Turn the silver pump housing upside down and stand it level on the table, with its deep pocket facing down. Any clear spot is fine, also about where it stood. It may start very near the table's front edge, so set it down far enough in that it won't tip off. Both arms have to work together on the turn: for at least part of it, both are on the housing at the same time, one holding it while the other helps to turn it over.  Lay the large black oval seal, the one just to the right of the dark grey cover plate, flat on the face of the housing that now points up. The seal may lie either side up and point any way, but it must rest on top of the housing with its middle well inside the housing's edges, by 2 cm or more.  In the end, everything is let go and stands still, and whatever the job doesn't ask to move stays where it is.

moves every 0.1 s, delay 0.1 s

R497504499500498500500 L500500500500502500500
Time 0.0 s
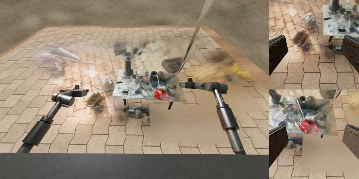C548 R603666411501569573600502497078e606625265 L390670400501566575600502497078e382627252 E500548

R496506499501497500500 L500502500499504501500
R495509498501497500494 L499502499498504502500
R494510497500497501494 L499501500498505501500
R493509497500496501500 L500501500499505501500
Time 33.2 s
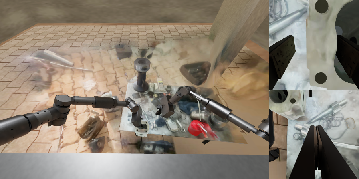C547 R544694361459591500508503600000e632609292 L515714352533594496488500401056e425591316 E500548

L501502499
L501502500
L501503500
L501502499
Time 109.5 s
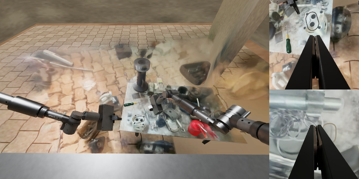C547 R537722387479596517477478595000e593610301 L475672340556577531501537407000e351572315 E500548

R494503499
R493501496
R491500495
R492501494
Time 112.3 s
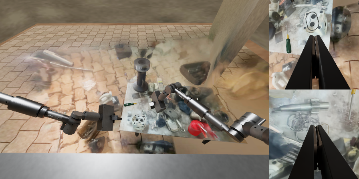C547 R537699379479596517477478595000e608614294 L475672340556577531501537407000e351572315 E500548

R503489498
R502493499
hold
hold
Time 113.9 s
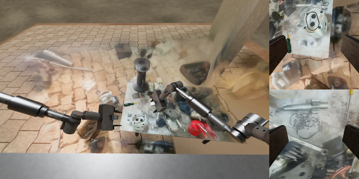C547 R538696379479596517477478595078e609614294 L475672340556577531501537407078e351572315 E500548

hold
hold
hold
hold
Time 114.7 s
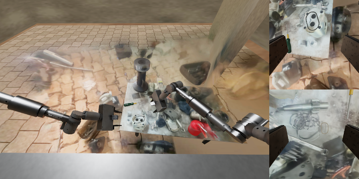C547 R538696379479596517477478595078e609614294 L475672340556577531501537407078e351572315 E500548

done
